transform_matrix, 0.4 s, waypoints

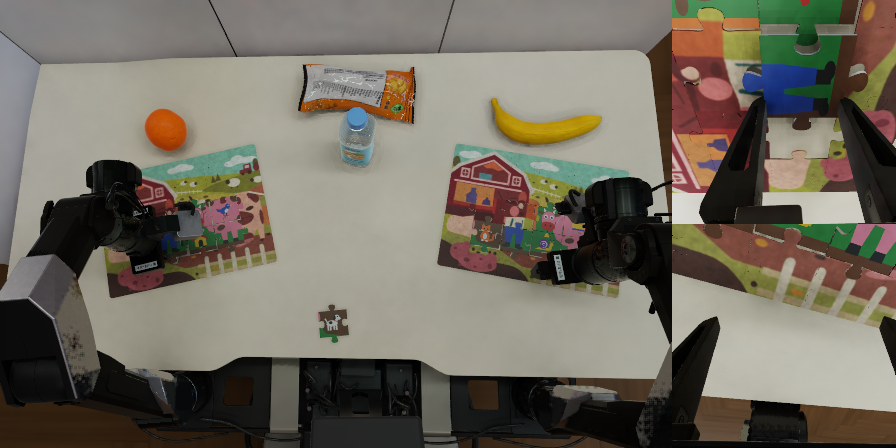R 222 -331 68, 0 1 -100, 11 -99 -1, 97. L 266 357 21, 0 0 -100, -97 -24 0, 44. Camera 147 -2 849, 19 5 -98, 1 -100 -5
right matrix: 0.994 0.113 0.003 0.222 0.113 -0.994 0.009 -0.331 0.004 -0.009 -1.000 0.068; gripper: 0.097
left matrix: 0.244 -0.970 0.000 0.266 -0.970 -0.244 0.004 0.357 -0.004 0.000 -1.000 0.021; gripper: 0.044

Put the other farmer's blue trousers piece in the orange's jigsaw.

right matrix: 0.994 0.111 0.003 0.222 0.111 -0.994 0.002 -0.331 0.004 -0.002 -1.000 0.068; gripper: 0.098
left matrix: 0.240 -0.971 0.000 0.266 -0.971 -0.240 0.004 0.356 -0.004 -0.001 -1.000 0.018; gripper: 0.040
